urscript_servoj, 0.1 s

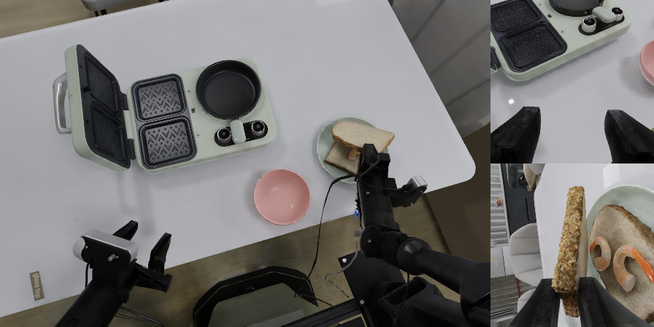R joints 15 84 -10 40 -55 77, 307 -337 96, 87 -34 -35, -33 11 -94, 12. L joints -28 52 -34 -7 26 9, 236 145 195, 65 -42 -64, -55 -83 -2, 49. Camera 146 -15 763, 30 -7 -95, -25 -97 -1
servoj([0.2595, 1.4739, -0.1684, 0.7042, -0.9588, 1.3425]) # right
rq_move(218) # right
servoj([-0.4900, 0.9049, -0.6016, -0.1142, 0.4520, 0.1489]) # left
rq_move(106) # left

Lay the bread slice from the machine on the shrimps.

servoj([0.2505, 1.4944, -0.1674, 0.6725, -0.9754, 1.3866]) # right
rq_move(186) # right
rq_move(104) # left
